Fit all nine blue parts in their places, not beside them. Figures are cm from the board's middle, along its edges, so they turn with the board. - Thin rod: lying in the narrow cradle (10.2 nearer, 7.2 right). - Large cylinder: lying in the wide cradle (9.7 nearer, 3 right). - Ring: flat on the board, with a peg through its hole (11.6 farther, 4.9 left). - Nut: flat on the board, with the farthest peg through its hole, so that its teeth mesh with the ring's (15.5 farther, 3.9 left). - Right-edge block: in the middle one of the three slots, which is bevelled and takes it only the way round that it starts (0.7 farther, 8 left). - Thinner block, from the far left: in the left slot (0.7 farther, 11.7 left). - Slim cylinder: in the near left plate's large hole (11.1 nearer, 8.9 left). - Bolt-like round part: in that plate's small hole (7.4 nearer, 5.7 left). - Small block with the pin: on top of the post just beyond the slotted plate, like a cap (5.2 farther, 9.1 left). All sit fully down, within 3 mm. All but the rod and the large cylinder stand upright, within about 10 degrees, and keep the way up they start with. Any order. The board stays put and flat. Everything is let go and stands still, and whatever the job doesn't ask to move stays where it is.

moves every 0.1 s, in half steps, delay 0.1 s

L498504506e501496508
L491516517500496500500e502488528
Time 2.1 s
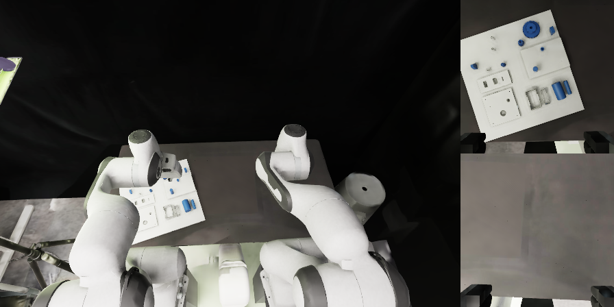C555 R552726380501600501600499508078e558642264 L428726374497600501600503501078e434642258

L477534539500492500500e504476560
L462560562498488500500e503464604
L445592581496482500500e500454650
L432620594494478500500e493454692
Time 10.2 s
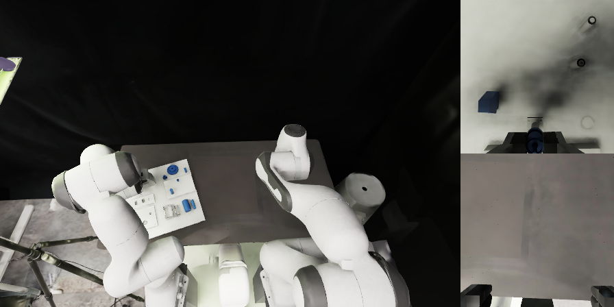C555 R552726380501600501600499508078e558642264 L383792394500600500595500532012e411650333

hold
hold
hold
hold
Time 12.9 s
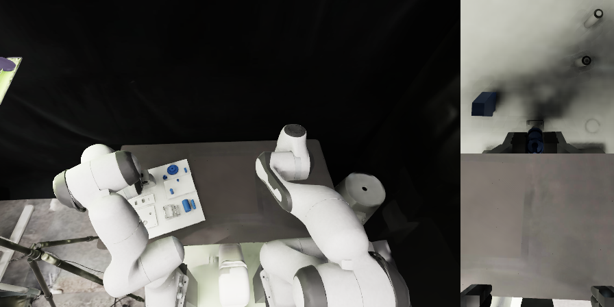C555 R552726380501600501600499508078e558642264 L383795394500600500595500532013e410651335

L500500500500500502509
L500496500
L500490502
L500488502
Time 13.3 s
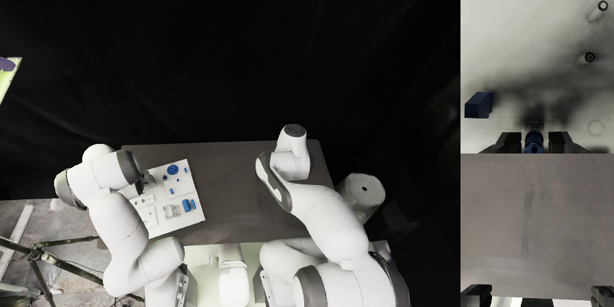C555 R552726380501600501600499508078e558642264 L384797393500600499595500531021e410652337

L500488500
L500490498
L500482496
L500474496
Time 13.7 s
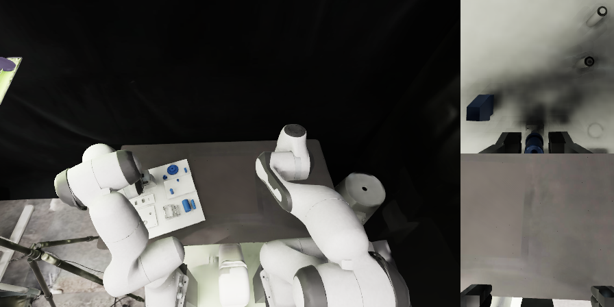C555 R552726380501600501600499508078e558642264 L383796394499600500595501532021e410652336

L496452496
L494432494
L470436496496504498500
L448446499496508498500
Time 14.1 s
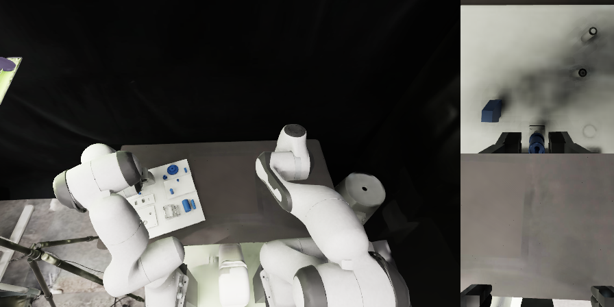C555 R552726380501600501600499508078e558642264 L382791396498600502595501532021e411650334

L436480500496510496500
L432512501494510496500
L452530499494508496500
L472538500494508496500
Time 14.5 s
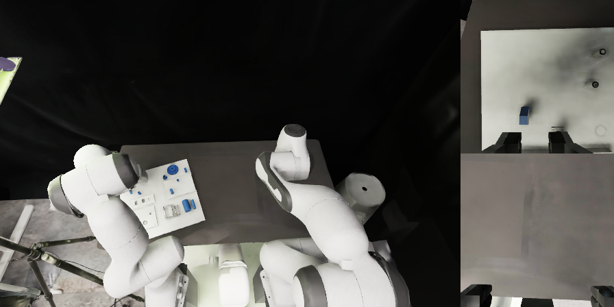C555 R552726380501600501600499508078e558642264 L374786397497600502595502530021e410648331

L490534501494506496500
L494526502496506496500
L496518502496506496500
L496512502498506496500
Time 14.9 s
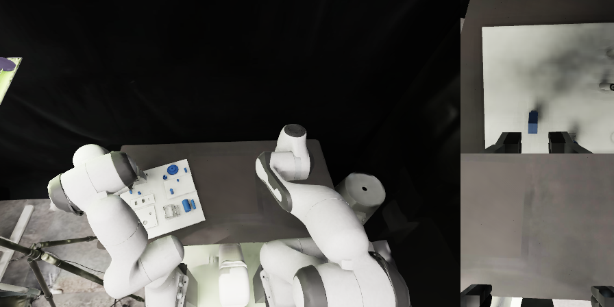C555 R552726380501600501600499508078e558642264 L372789397498600501596502529021e408650333

L496510500498506496500
L496510500498504496500
L496510500
L498508500
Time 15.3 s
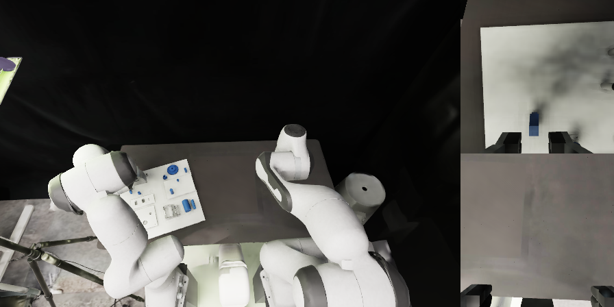C555 R552726380501600501600499508078e558642264 L372790397498600500596502528021e408650333

L500504500
hold
L504498500
L504496500
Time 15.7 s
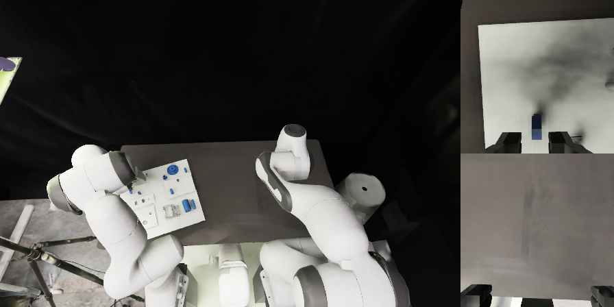C555 R552726380501600501600499508078e558642264 L371791397499600500596501527021e406651334

L502496500
L502496498
hold
hold
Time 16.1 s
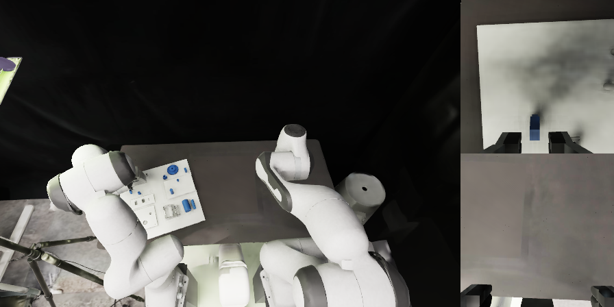C555 R552726380501600501600499508078e558642264 L371791397500600500596500527021e406651334

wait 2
L500506498500502500500
L500514498500504500500
L500524498
L500532500
L498532500
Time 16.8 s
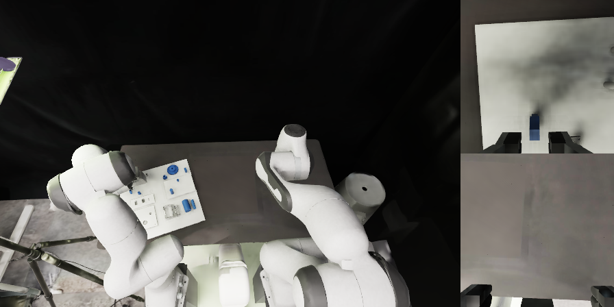C555 R552726380501600501600499508078e558642264 L372792397500600499597500526021e406652334

L496530504
L493524508
L493520510
L493516510
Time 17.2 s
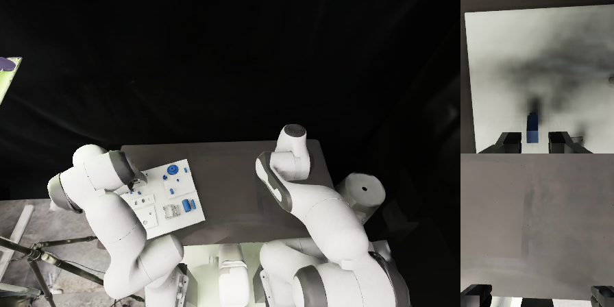C555 R552726380501600501600499508078e558642264 L372794396501600498597500526021e405653335

L493514510
L493514510504502504500
L493512510504502504500
L494512506504502504495
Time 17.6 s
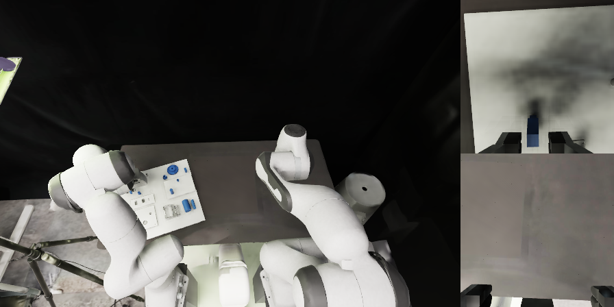C555 R552726380501600501600499508078e558642264 L372795396501600498597500526021e405653336

L496510504502500502495
L498506502500500502491
L498500500500500502495
L498498500500500502494
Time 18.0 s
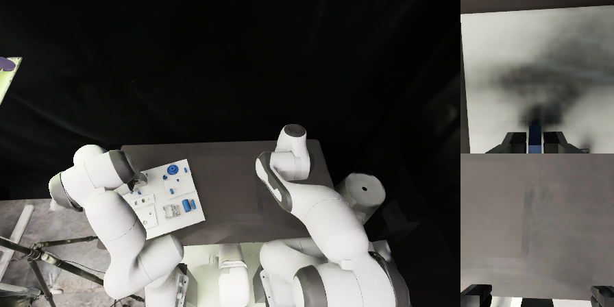C555 R552726380501600501600499508078e558642264 L372796397500600500597500526011e404654337

L498496500500500502495
L500496498500500502495
L502496500500500500495
L504498498500500500506
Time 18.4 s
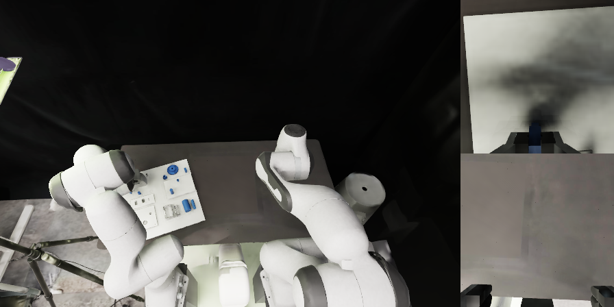C555 R552726380501600501600499508078e558642264 L371796397499600500597501525008e404655337

L504500498
hold
hold
hold
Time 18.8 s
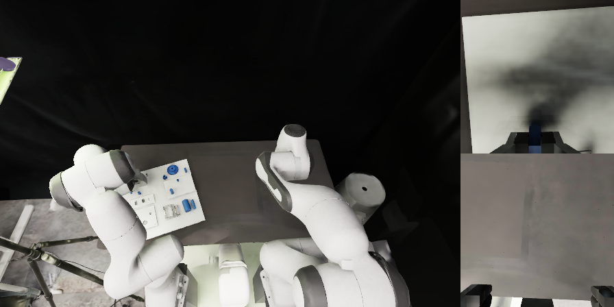C555 R552726380501600501600499508078e558642264 L371796397499600500597501525008e405654337

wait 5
L502490498
L500480498
L505452492
L509422485
L527426454498494500500
L547438425498490498500
L558474404496488498500
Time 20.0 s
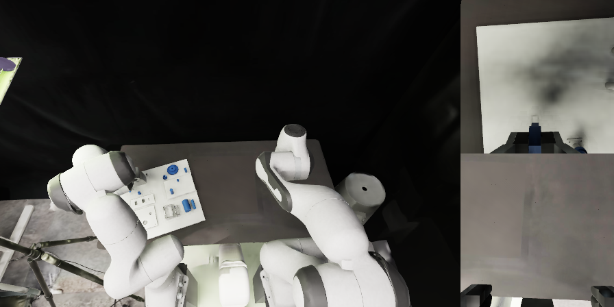C555 R552726380501600501600499508078e558642264 L372791396498600501596501527008e407651333

L563502398496488498500
L549518423498492498500
L531524450
L516516475
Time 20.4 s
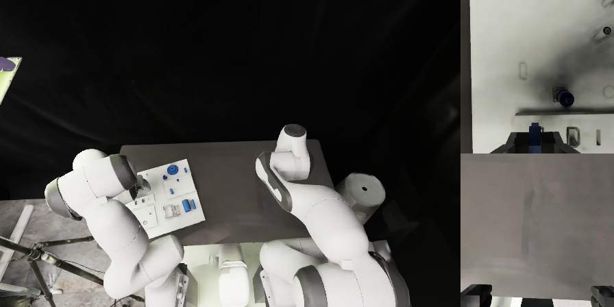C555 R552726380501600501600499508078e558642264 L380791383500600499595501531008e410647328

L505508492
L500506500
L500504502
L500504502
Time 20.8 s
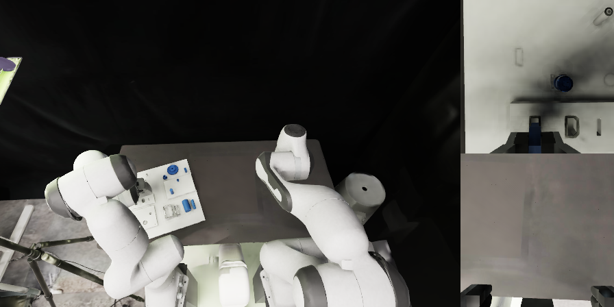C555 R552726380501600501600499508078e558642264 L381792381500600499595501532008e410647328

L500504500
L500504500
L500504500
L500504500
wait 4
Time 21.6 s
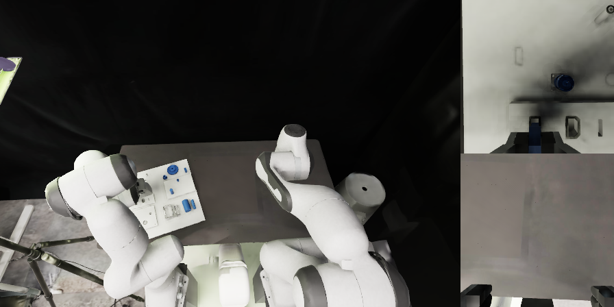C555 R552726380501600501600499508078e558642264 L381793381500600499595501532008e410647329

hold
L500504502
L498508502
L498512502
L498514502
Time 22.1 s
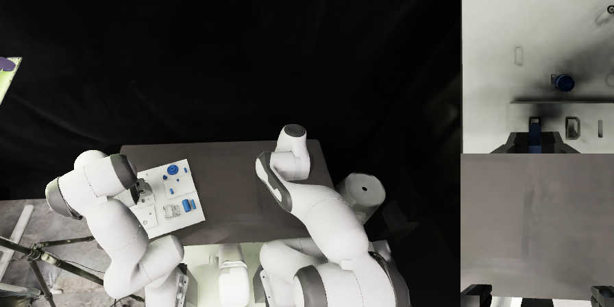C555 R552726380501600501600499508078e558642264 L381793381500600499595501532008e410647329

L498514502
L498514504
L498510504
L498510504
